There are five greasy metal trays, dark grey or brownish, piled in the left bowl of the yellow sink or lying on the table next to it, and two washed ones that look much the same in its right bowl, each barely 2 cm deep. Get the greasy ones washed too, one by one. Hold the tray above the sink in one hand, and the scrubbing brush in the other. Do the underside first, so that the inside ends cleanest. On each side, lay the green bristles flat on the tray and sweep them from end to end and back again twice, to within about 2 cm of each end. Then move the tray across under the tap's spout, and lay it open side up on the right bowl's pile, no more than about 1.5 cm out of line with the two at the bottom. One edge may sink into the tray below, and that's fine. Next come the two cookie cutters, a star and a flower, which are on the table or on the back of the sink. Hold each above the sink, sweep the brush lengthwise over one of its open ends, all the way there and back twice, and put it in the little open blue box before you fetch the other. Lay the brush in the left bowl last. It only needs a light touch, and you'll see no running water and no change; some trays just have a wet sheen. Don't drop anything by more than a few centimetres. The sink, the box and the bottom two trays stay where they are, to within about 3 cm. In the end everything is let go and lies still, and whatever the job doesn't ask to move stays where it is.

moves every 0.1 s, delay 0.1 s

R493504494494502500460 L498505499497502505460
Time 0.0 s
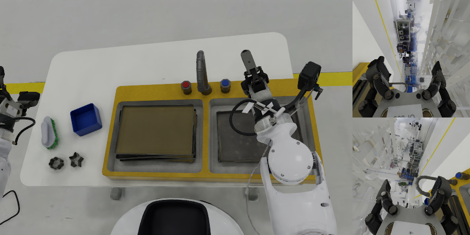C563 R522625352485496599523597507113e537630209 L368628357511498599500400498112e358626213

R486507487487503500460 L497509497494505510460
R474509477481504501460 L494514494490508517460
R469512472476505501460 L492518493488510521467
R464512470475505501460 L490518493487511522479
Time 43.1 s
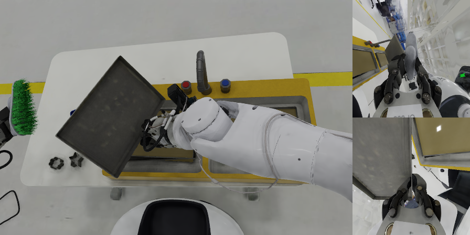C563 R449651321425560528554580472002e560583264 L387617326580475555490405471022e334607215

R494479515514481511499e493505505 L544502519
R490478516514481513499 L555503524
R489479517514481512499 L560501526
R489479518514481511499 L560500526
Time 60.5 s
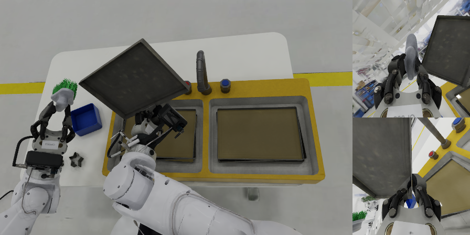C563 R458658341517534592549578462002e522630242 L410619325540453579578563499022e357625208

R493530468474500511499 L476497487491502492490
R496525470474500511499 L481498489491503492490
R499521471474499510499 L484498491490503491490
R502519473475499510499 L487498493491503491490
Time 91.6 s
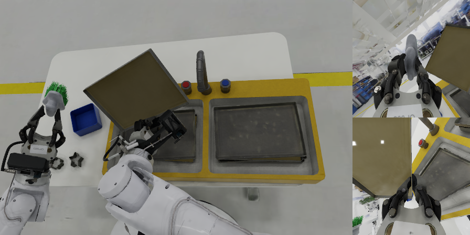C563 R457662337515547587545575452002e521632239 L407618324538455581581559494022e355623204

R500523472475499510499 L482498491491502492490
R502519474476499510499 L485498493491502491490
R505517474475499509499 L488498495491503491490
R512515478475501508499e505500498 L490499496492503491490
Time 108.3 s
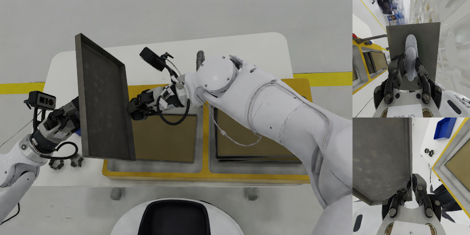C563 R443636328405532503532592524003e548590271 L429622325580476555488404477022e345618219

L510513443
L506508463
L503505481
L498498508
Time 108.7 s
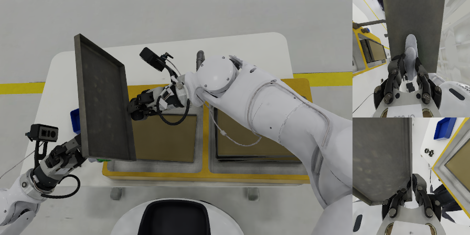C563 R443636328405532503532592524003e548590271 L431626310580477555488403478022e343616209

L496494526
L493489546
L493487556
L493485557
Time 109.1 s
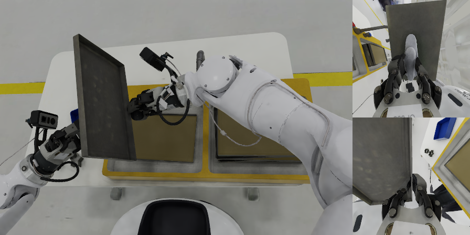C563 R443636329405532503532592524003e548590271 L429624325580478555488403479022e345618218

L494485553
L497490533
L499493515
L502499503
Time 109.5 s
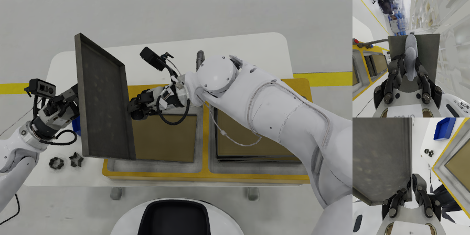C563 R443636329405532503532592524003e548590271 L427620340580477555488403478022e348620229

L502500500
L503500499
L503500499
L503500498
L502499498
L502500498
L503500498
L503500498
L502500498
L502500498
L503500498
L503500498
L502500498
L502500498
L503500498
L503500498
L502500498
L488502497
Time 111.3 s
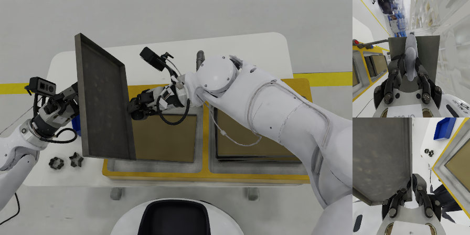C563 R443636329405532503532592524003e548590272 L427620340580477555488403478022e347620230

L474505496
R501501522505508495498 L461490512504503510490
R502501543510515490499 L458473526508507519490
R503497551514517490499 L457457535514507522490
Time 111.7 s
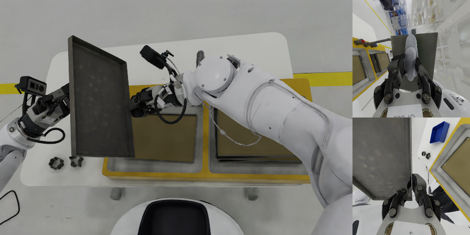C563 R443638336409538514541587526002e548589272 L416617343586484548497404474022e343615234

R503497551516517490499 L462459535517505523490
R502497545516516491499 L468465528518502523490
R501495541516514492499 L472467523519501522490
R501496536515513494499e494505502 L478474514519499521490
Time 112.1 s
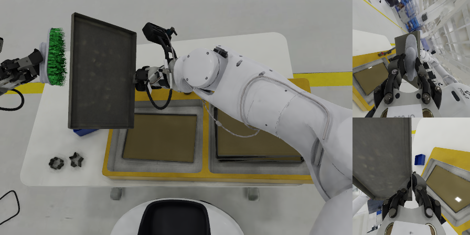C563 R445638354420544541558575532002e547586274 L405604354591499542521414453022e337606245

R502496533514513495499e493508501 L482476510520497520490
R501496528514512497499 L488482501520496519490
R502496525514512498499 L492484497520494519490
R503497520513511499499 L498490492519493519490
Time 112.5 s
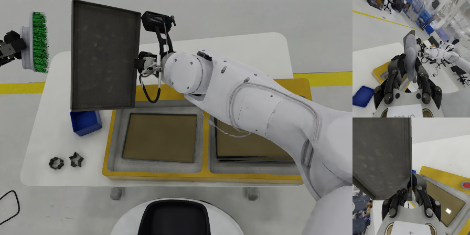C563 R446636367433539564570563535002e545588274 L399595357587511548544441433022e333600246

R504499517513511499499 L502494489519493518490
R504499514512510500499 L507499486520493517490
R504499510512510502499 L510503484520492517490
R507500508512510503499 L515507482519491517490
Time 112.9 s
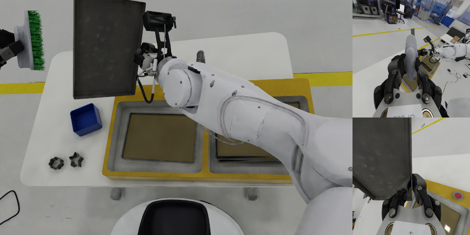C563 R448634375445526579576556535002e543592274 L400592353577514562563476426022e329597237

R508501505511510503499 L517509481519491516490
R509500503510511504499 L521512481520492515490
R509500501510511505499 L523515482520491515490
R510501498510511506499 L527518484520491513490
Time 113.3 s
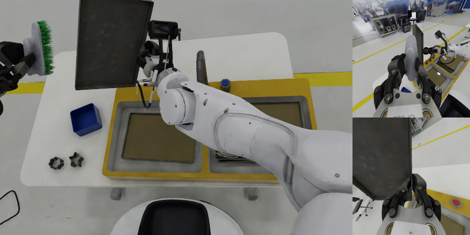C563 R452633376458507591578554532002e540599272 L407595346562508578576520438022e329601227

R511501496509511506499 L529520484520492512490
R512501494509512507499 L529522487520492512490
R512501492509512507499e489524487 L529523489521493512490
R512502489508512508499 L529525493521493511490
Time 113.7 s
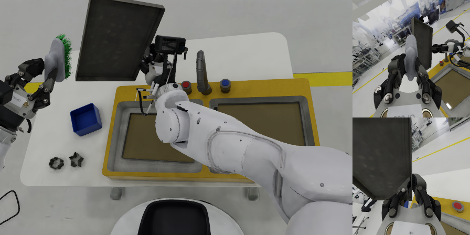C563 R456632374471492595578556528002e537605269 L416602341553493585576548456022e334608224

R513502487508513509499 L528526497522493510490
R513502485508514509499 L529525502523494509490
R512502483507514510499 L528527506523494508490
R512502482506515510499 L528526511525495507490
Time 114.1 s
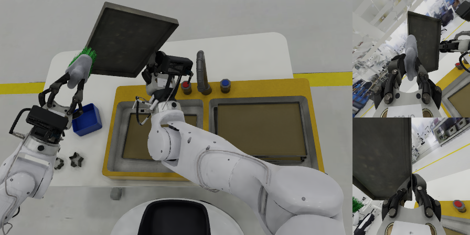C563 R462631368494476597574564520002e531614263 L429612339546467582570570489022e350621228

R512501481506515510499 L529526515525496507490
R509501483505513508499 L525521519520496505490
R507501487503510507499 L522517521515498503490
R504501493502505503499 L513508514508499501490e531506517
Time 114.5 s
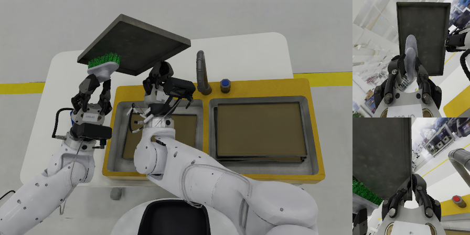C563 R467630361515470594569571512002e524620259 L439621344546446571566574514022e366628237

R502501498e497506494 L504502507e515504503
R503500500e499504495 L498499502
R503501500 L498501500
hold
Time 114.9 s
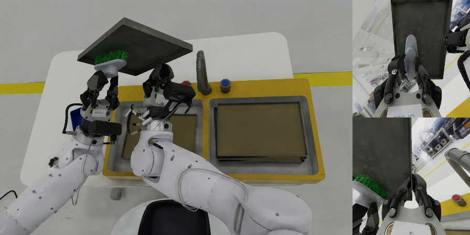C563 R467631361516469594569572512002e522622258 L441622346545445570566574516022e372629240

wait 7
L499499507
L499498513
L498498516
L496500515
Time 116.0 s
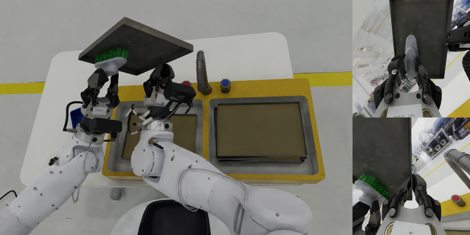C563 R468631361517469594569571512002e522622258 L441622349546445570565574516022e374629241

L495501511e510501502
L495501507e509503498
L505493500
L515485496
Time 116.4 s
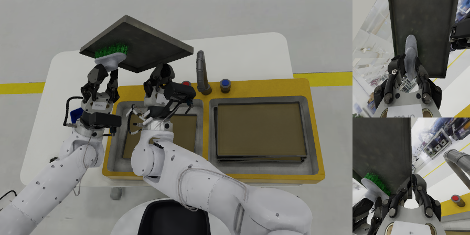C563 R468631361517469594569571512003e522622258 L440622351546445570565574516022e376629243

L531473490
L540466487
L542465486
L538467487e516504493
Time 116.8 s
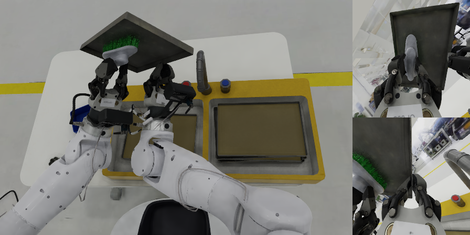C563 R468631361517469594569571512003e522622258 L453611347545445570565575516022e379631240

L524479491e513503494
L510489496
L492506503
L482515506
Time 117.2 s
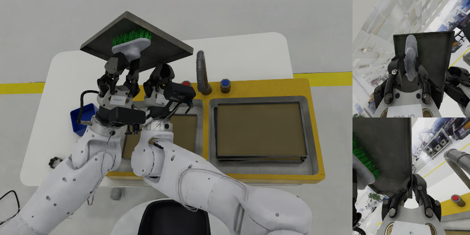C563 R467631361516469594569571512003e522622258 L459606344545444570566574516022e381631239

L468527511
L460533515
L458533516
L462530515
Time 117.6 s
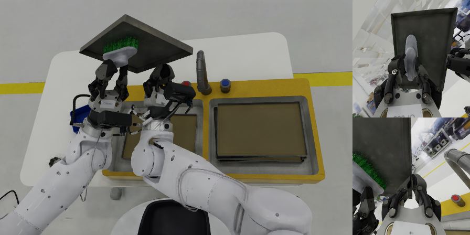C563 R467631361516469594569571512003e522622258 L446617349546445570566573515022e378631240

L476519510
L487509506
L505493500e506503495
L517484496e508504491
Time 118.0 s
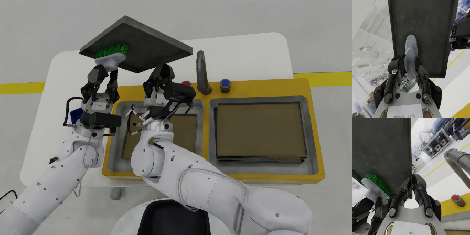C563 R467631361516469594569571512003e522622258 L440622351546445570565574515022e378630242

L530472491
L538466487
L541464485
L538467486
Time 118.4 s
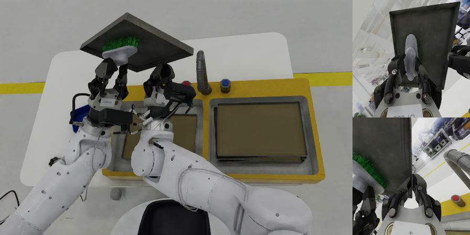C563 R468631361517469594569571512003e522622258 L451612348545446571565575516022e381631238

L524479491
L513489495
L494506502
L484515506
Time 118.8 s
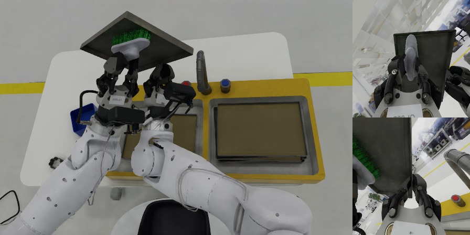C563 R467631361516469594569571512003e522622258 L459605344545445570566574516022e383632237

L468527512
L460532514
L459533515
L463531514
